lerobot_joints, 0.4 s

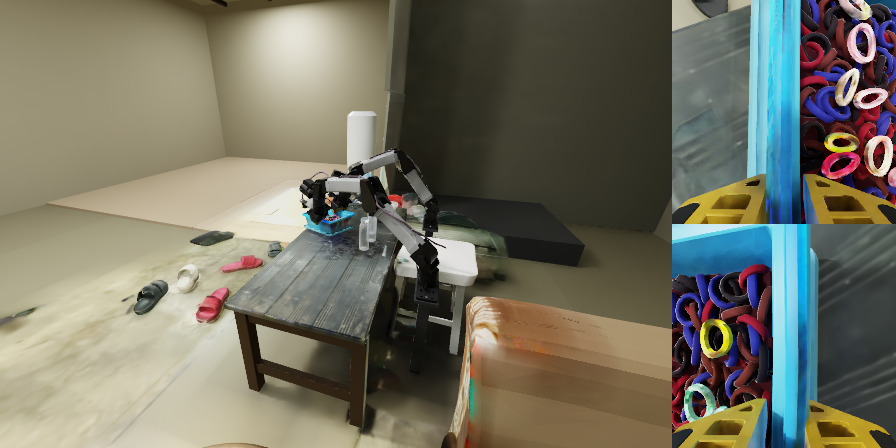R joints 25 128 109 -48 4 59, 485 -96 504, 39 10 -91, -51 -80 -31, 14. L joints -20 144 137 -58 23 -2, 522 53 509, 22 -49 -84, -44 -82 36, 13. Camera 46 1212 1025, 29 -87 -39, -95 -32 0
{"right_j1.pos": 25.0, "right_j2.pos": 128.0, "right_j3.pos": 109.2, "right_j4.pos": -47.7, "right_j5.pos": 4.3, "right_j6.pos": 59.1, "right_grip.pos": 14, "left_j1.pos": -20.0, "left_j2.pos": 144.4, "left_j3.pos": 136.6, "left_j4.pos": -58.3, "left_j5.pos": 23.0, "left_j6.pos": -1.7, "left_grip.pos": 14}

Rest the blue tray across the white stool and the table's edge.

{"right_j1.pos": 24.9, "right_j2.pos": 126.0, "right_j3.pos": 110.2, "right_j4.pos": -48.1, "right_j5.pos": 5.8, "right_j6.pos": 57.8, "right_grip.pos": 0, "left_j1.pos": -19.5, "left_j2.pos": 143.3, "left_j3.pos": 138.3, "left_j4.pos": -57.9, "left_j5.pos": 23.2, "left_j6.pos": -0.8, "left_grip.pos": 0}
